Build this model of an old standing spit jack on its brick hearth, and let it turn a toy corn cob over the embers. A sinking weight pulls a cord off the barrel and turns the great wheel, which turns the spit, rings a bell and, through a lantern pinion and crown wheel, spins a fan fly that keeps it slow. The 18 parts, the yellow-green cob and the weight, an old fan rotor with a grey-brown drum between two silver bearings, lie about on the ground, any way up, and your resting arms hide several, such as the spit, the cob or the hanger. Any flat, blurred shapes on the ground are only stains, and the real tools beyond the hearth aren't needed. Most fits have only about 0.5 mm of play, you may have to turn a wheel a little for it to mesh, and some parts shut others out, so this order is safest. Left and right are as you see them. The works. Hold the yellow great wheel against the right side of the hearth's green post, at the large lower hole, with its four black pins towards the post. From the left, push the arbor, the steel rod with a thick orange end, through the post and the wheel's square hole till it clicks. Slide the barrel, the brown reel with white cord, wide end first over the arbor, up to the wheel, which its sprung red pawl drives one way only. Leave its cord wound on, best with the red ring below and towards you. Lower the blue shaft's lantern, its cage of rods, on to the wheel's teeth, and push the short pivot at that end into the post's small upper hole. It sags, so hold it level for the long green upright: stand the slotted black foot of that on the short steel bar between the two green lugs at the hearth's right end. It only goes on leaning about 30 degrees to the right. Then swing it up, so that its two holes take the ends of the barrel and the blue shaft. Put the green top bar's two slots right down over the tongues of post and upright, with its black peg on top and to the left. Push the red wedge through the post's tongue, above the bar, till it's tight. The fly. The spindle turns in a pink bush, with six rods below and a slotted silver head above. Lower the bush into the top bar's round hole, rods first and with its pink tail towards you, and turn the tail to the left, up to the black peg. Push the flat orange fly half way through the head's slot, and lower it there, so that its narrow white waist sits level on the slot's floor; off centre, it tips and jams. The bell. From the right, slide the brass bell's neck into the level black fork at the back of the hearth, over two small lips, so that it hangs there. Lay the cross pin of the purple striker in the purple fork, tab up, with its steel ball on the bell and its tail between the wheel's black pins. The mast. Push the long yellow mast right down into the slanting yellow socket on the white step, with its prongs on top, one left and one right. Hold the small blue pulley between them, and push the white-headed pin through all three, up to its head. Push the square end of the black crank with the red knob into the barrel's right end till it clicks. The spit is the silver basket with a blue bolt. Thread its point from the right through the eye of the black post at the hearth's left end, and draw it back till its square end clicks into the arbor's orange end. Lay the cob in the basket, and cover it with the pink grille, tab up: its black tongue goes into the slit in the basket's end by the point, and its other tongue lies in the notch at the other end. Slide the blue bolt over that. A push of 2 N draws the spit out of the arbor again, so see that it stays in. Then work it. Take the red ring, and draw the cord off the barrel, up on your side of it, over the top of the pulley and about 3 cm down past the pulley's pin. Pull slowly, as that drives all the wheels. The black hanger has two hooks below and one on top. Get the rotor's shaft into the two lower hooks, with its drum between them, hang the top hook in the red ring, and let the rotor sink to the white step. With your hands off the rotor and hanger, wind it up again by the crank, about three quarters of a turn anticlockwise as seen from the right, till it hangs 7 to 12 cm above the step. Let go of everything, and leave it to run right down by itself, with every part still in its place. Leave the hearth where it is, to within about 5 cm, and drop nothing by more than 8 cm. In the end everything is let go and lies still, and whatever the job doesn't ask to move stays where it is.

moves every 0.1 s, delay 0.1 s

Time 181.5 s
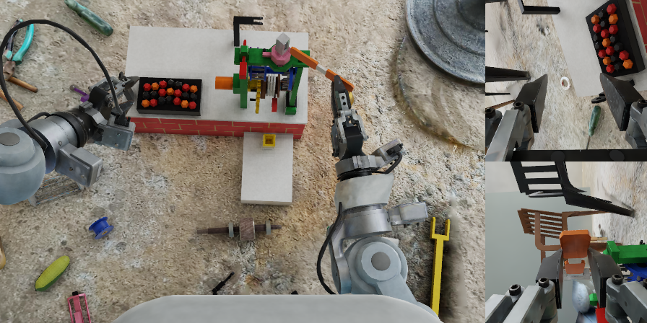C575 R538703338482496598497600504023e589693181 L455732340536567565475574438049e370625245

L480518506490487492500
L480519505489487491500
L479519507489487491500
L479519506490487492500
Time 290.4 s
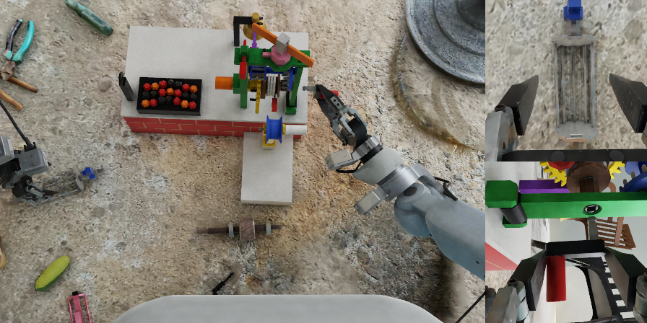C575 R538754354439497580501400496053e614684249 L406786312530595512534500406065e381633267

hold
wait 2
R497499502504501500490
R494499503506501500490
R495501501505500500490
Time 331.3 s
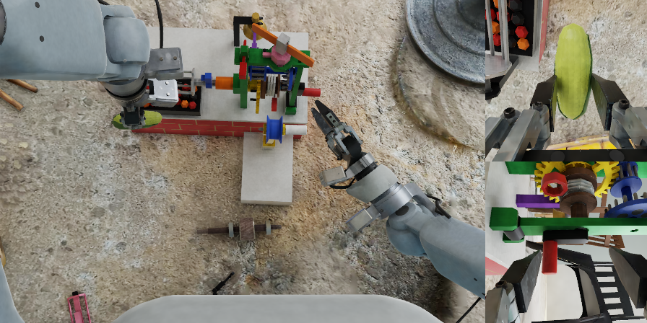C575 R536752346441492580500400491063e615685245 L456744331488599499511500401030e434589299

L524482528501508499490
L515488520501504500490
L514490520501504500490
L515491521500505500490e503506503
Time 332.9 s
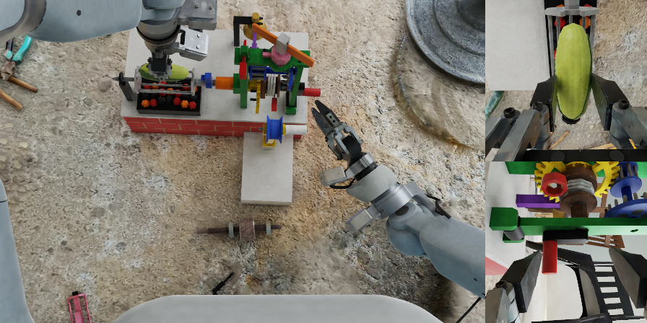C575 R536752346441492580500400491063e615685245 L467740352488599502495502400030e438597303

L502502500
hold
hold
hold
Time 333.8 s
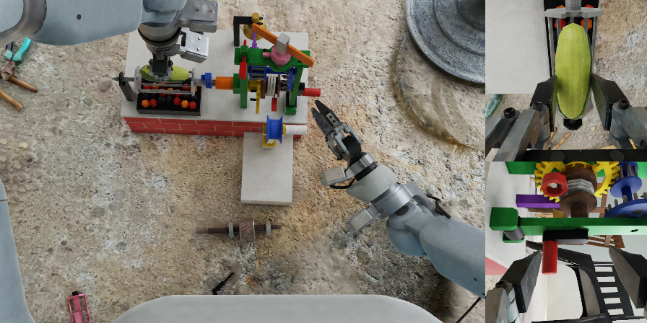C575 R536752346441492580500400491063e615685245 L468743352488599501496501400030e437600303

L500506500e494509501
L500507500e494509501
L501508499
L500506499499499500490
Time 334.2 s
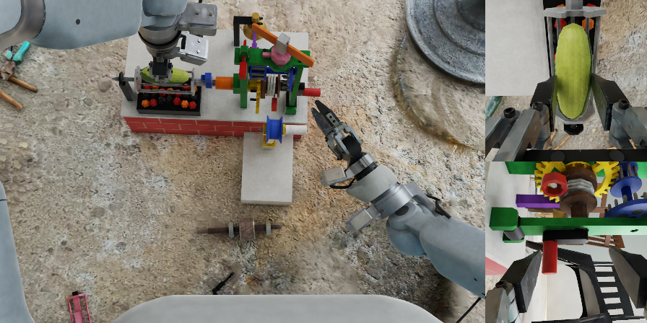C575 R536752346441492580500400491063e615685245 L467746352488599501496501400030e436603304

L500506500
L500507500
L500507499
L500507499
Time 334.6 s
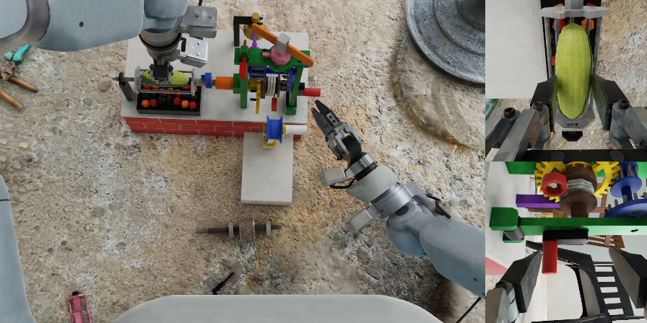C575 R536752346441492580500400491063e615685245 L467748352488599501497500400030e436605304

L500507500
L500506500
L500503500e496506500
Le495504500
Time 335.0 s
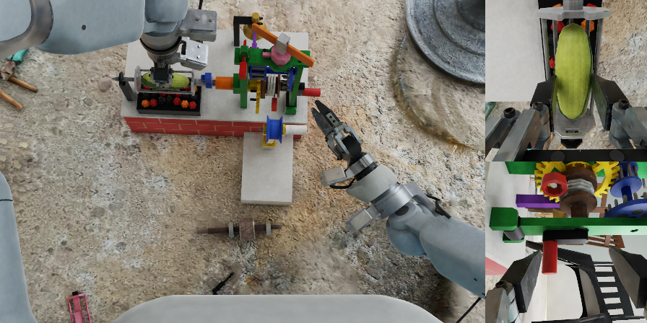C575 R536752346441492580500400491063e615685245 L467750352487599501496501400030e436606305

hold
hold
hold
hold
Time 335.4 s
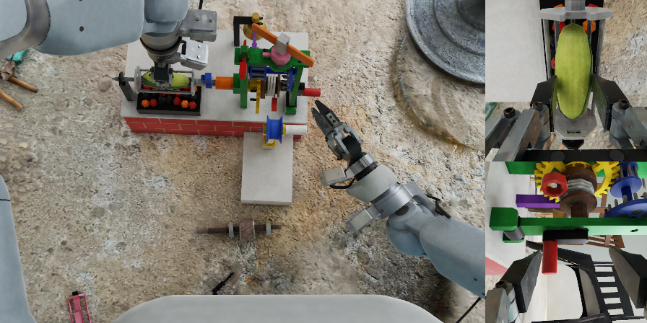C575 R536752346441492580500400491063e615685245 L467750352488599501497500400031e435607305

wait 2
L500500499500500500524
L500500499500500500524
L501500499500500500521
L501500503501500500507
L501499505
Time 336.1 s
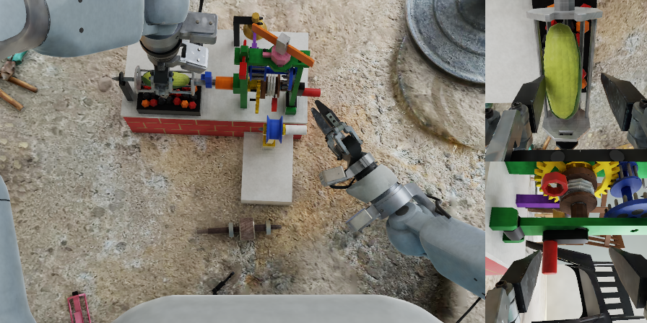C575 R536752346441492580500400491063e615685245 L467750350488599499497499400051e435607305

L501498505
L501498505
L501499505
L501498505
L501490505
L502481505
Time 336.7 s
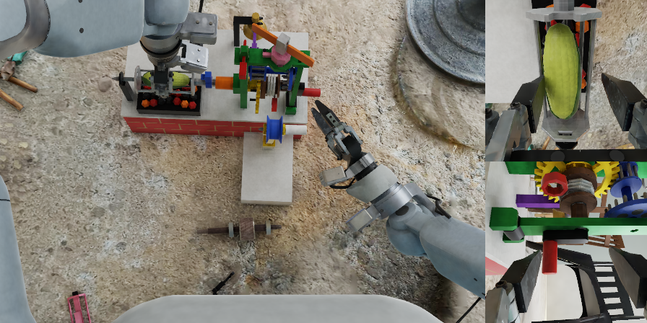C575 R536752346441492580500400491063e615685245 L467749350487599500497499400052e434605304

L504465505
L505456502
L504470502
L502489501
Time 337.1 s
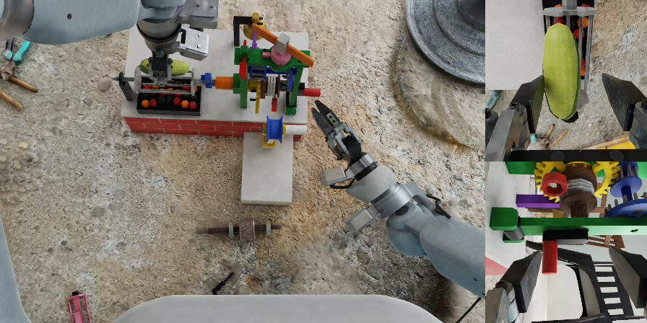C575 R536752346441492580501400491063e615685245 L468736352488599501497501400052e433598302

L500500498
hold
hold
hold
L498509500500500500482
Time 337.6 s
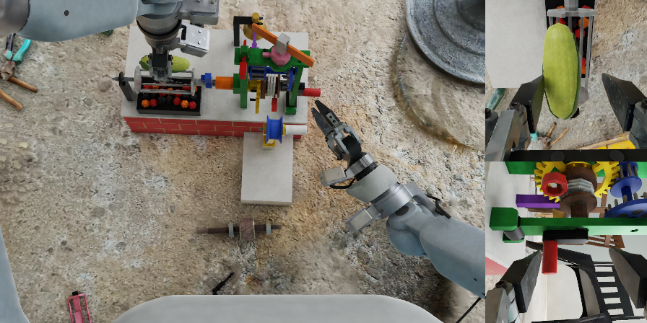C575 R536752346441492580501400491063e615685245 L468736352488599501497501400052e433598302

L498519500500500500482
L497525500500500500487
L498523501
L499515502
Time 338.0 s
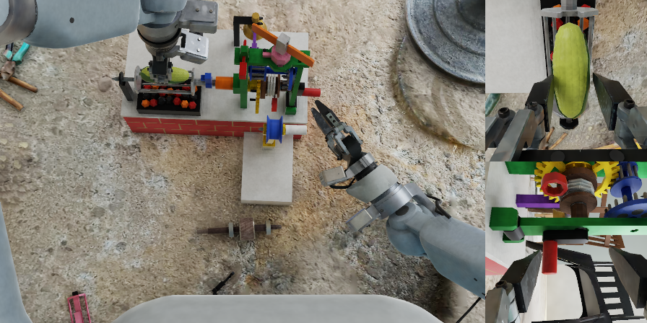C575 R536752346441492580501400491063e615685245 L467745351488599500497500400035e434603303

L500511502
L500510503
L500511502
L500510502
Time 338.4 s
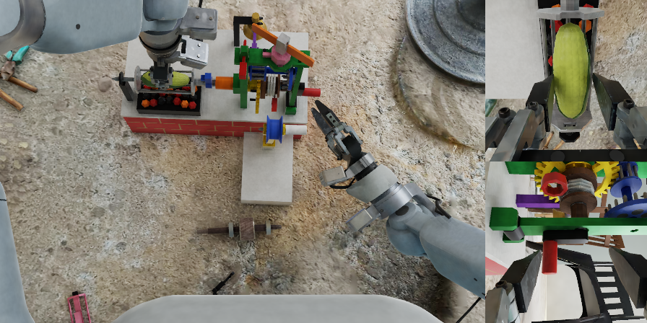C575 R536752346441492580501400491063e615685245 L467748351488599501497500400035e434606304

L500507502
L500503502
L500501502
L503501502500500500523
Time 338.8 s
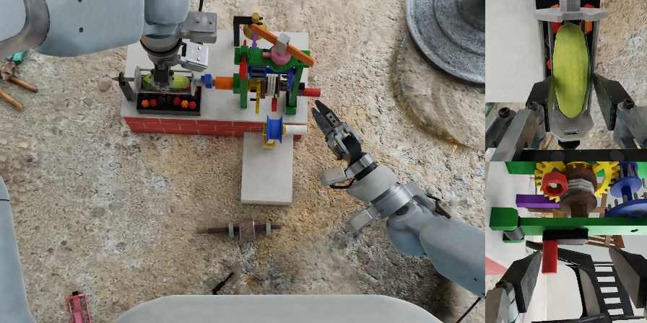C575 R536752346441492580501400491063e615685245 L467750351488599500497500400035e435607305

L505501502500500500523
L506500501500500500516
L507499505502501499505
L508499506
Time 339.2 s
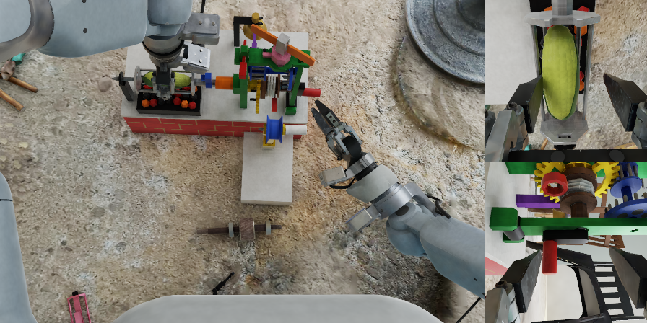C575 R536752346441492580501400491063e615685245 L468751350487599499497499400055e436608305

L509499506
L508499507
L507499507
L506499507
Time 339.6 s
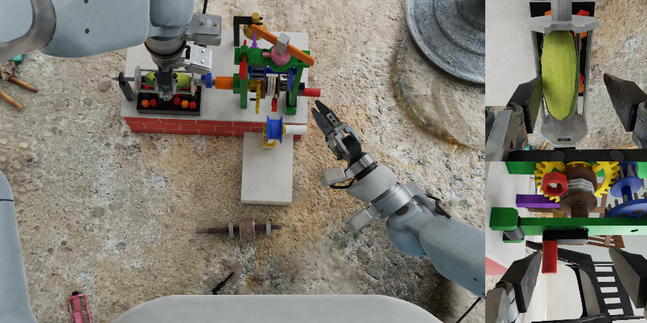C575 R536752346441492580501400491063e616684244 L468751350487599499497499400055e436608305

L506498507
L506498506
L506498507
L506499507
L506499506
L506498506
L506498507
L506498507
L506498507
R500500485493499501489 L503498505502500499484
R499501470486498502489 L501498504502500499484
R497500469488498503492 L500498503501501499488
R492499467488497504500 L498498499
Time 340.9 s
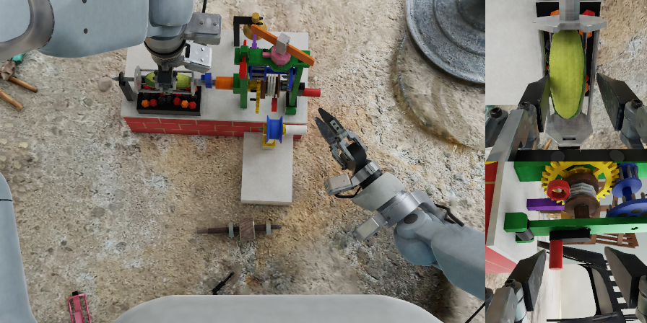C575 R536753337440503580502400505053e623678240 L468750351488599501497500400040e435607305

R494500464485497503500 L496498499
R496500469488498502500 L496499499
R492498469487498504500
R492500465484498504500
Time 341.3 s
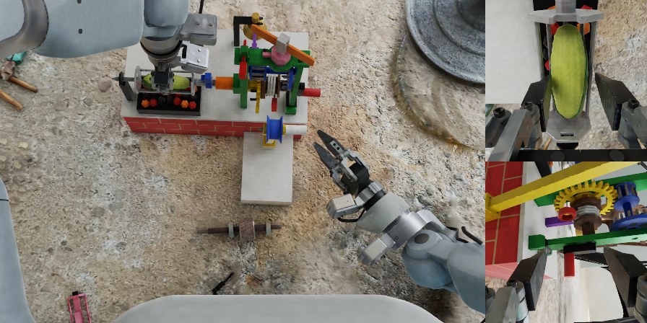C575 R536753326438515577504403522053e630671236 L467750350488599501497500400040e434607304

R494500471488498503500
R486497476487499504500
R482497476483500505500
R472493478482501506500
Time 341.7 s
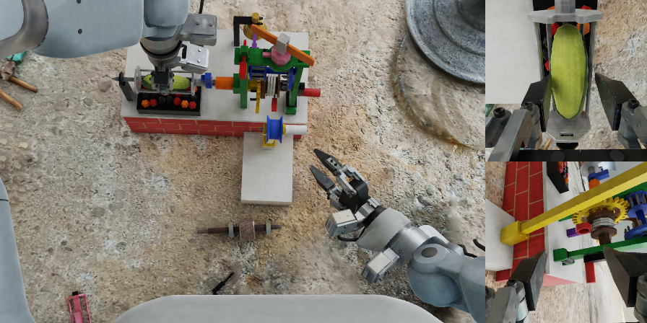C575 R533754316437528572508410542053e634666234 L467750350488599501496500400040e434607304

R465492484482501507500
R461490494484502508500
R462488503486503507500e494511500
R470489505490502505500e494511500
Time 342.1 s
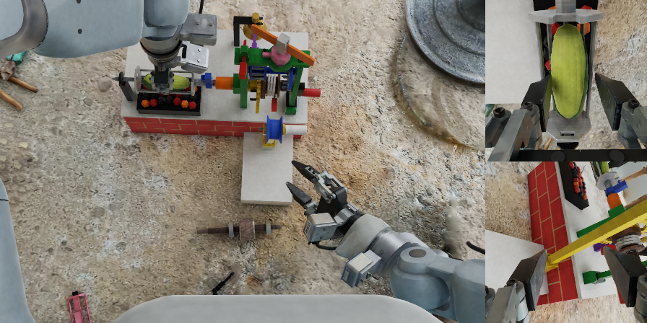C575 R519753311436541565516424563053e634665234 L467750350488599501496500400040e434607304

R470489504490503505500
R467493503487504505500
R468489503490502506500
R470489505490502506500
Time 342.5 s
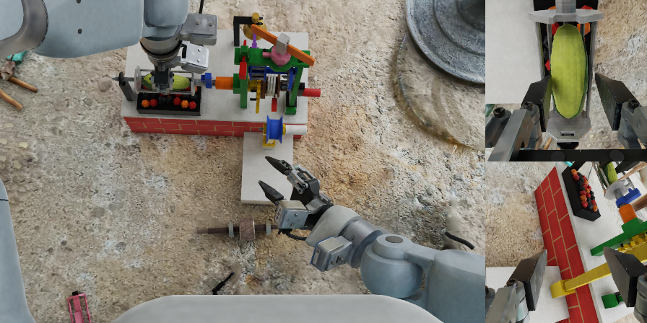C575 R507750311436547561524437574053e630671235 L467750350488599501496500400040e434607304

R468492506487504505500
R470489505491503505500
R470489506491503505500
R468493505487504506500
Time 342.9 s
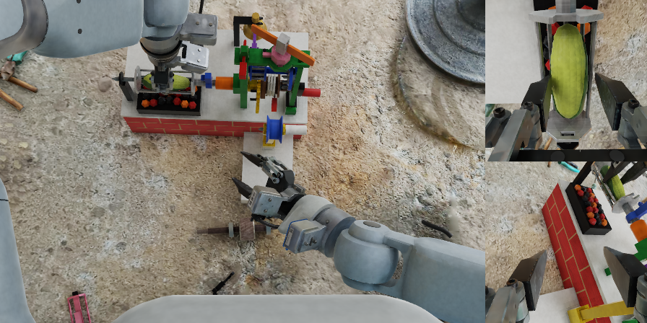C575 R497749312437554555531452582053e625677238 L467750350488599501496500400040e434607304

R470489506490503506500
R473491510492505506500
R469493513490508508500
R476494510493506507500
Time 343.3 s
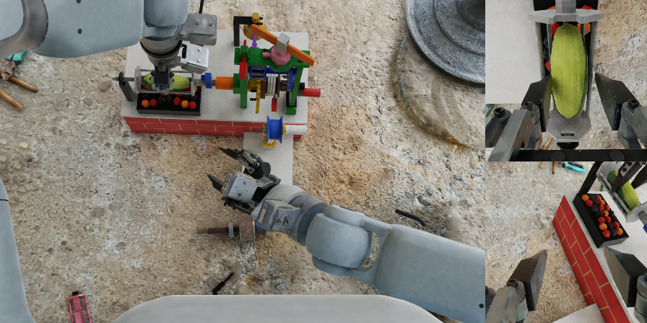C575 R483745314435556552541469586053e617684240 L467750350488599501496500400040e434607304

R485497513496509507500
R486500518496514509500
R484500520498516510500
R489501521500517510500
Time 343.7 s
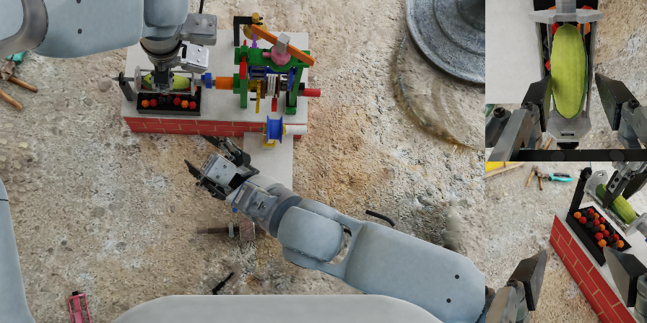C575 R476743321438551560558478578053e606693238 L467750350488599501496500400040e434607304

R491503521500517510500
R491504521500517510500
R492503521500517510500
R492504520500517510500
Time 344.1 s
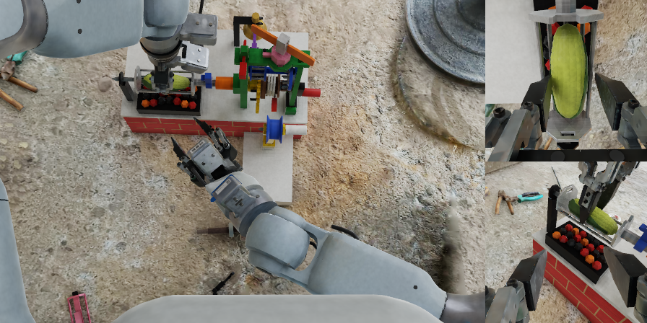C575 R472742331449540576580489559053e592701232 L467750350488599501496500400040e434607304

R495504512500510506500
R496505510499509505500
R497502514500511505500
R493501512500510506500
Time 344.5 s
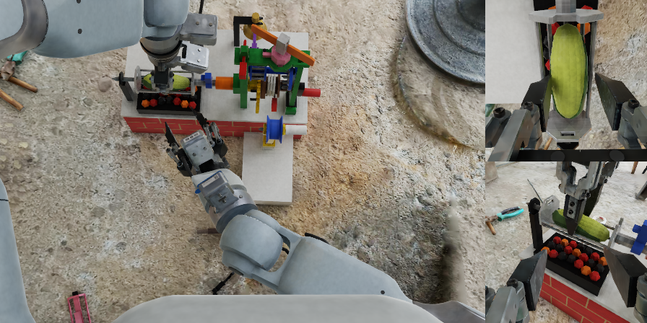C575 R469742336456537582587495549053e583705229 L467750350488599501496500400040e434607304

R498504507500506503500
R500504506500505502500
R499502507500506503500e490502506
R497501507500506504500e490501509
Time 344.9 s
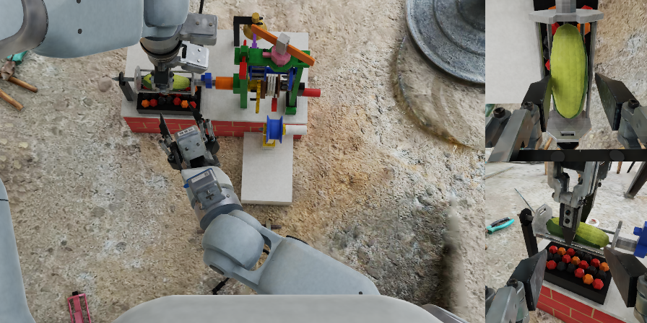C575 R468742339463534586592500539053e575707229 L467750350488599501496500400040e434607304

R495500507501505503500
R495500507501505503500
R496501507500505503500
R499501505500503501500e496500510
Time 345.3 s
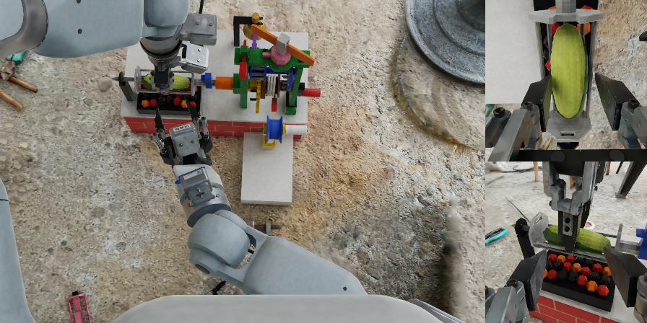C575 R467742342467532589594504533053e572707231 L467750350488599501496500400040e434607304

R501501503e502499510
hold
hold
hold
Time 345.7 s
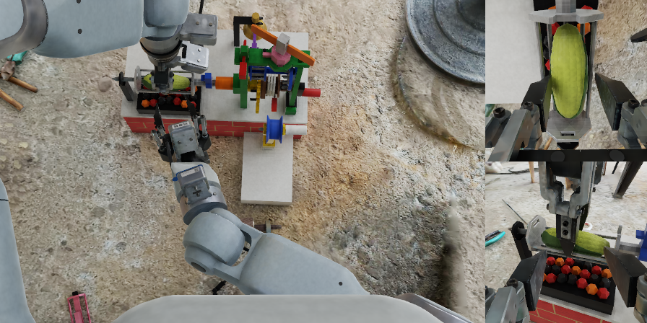C575 R467742343468532589594504533053e570707233 L467750350488599501496500400040e434607304

hold
R495502510
R489504519
R491501515
R495502515e496497519
R496503516e497496522
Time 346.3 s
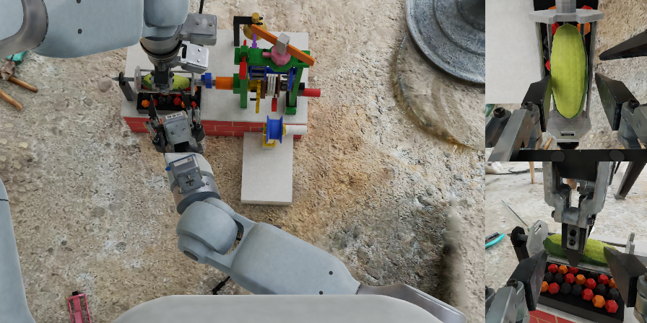C575 R464744348468533589594505533053e567707237 L467750350488599501496500400040e434607304

R496499514
R496500510
R497502509
R498500510e500496517
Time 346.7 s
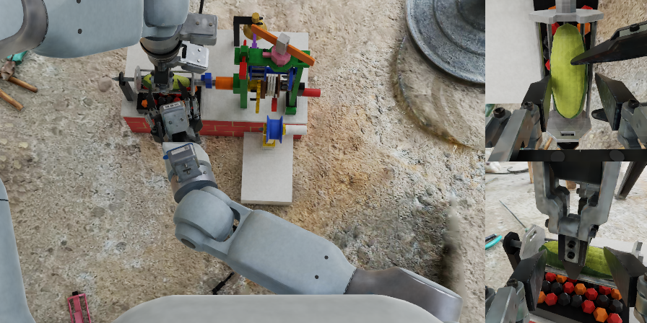C575 R462744353468532589594504533053e566706243 L467750350488599501496500400040e434607304

R499499507e503495517
R499498507
R499501506
R499501508
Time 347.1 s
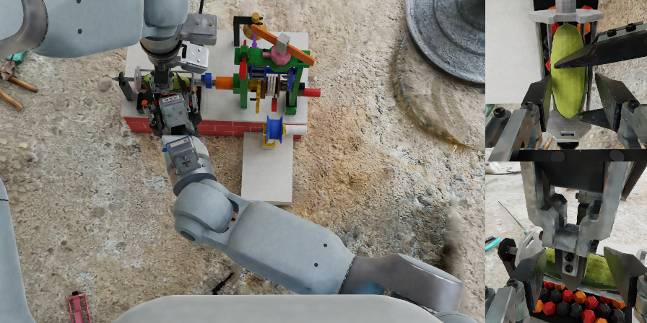C575 R462745356468532589594503533053e566704248 L467750350488599501496500400040e434607304

R498500508e499496513
R499499507e501495514
R499498503
hold
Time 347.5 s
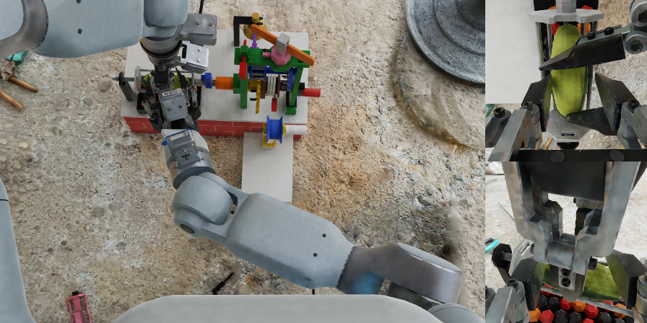C575 R462744358468532589594504533053e566704251 L467750350488599501496500400040e434607304

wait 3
L500498500
L500496500
L500494500
L500494499
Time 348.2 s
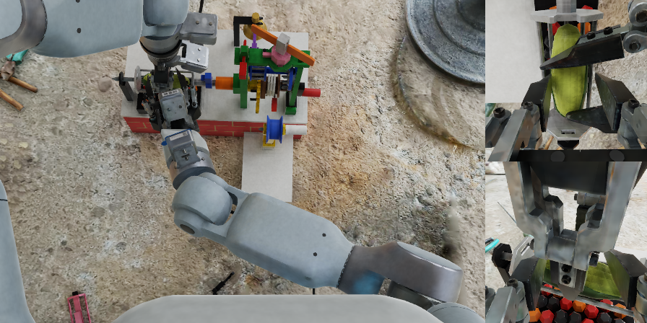C575 R462744358468532589594504533053e566703251 L467749350488599501496501400040e434606304

L500494500
L500495500
L500495500
L500495499
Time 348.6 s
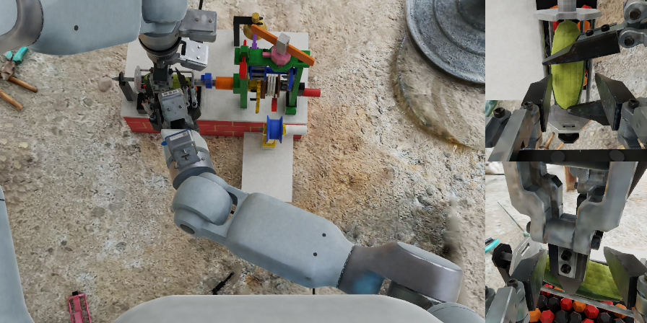C575 R462744358468532589594504533053e566703251 L467747351488599501496501400040e434605304

L500496499
L500498499
hold
hold
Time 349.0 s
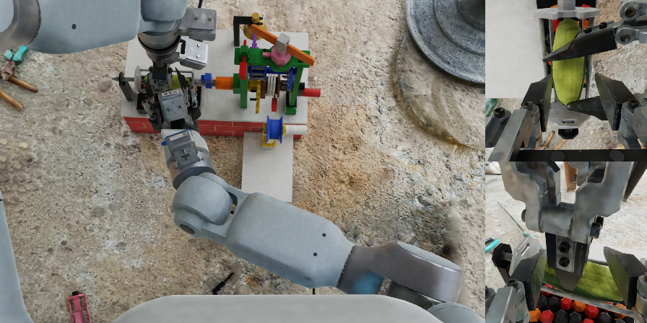C575 R462744358468532589594504533053e567704250 L467746350488599501496501400040e433602303

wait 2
R502500488 L501489501
R504499477 L500478502
R504501468500499499500 L496470504
R504500467501499498500 L491470503
R504501477503497492463 L482474496500503500524
